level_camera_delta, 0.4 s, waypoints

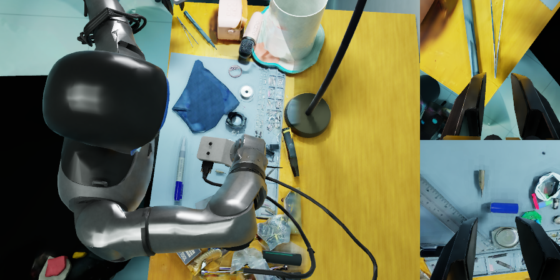R 57 876 183, -11 99 3, 24 0 97, 34. L -84 865 578, 18 94 -30, -86 0 -52, 22. Camera 915, 0 96 27, 100 0 0

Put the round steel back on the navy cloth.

R542498505502496505507 L500500500500500500501
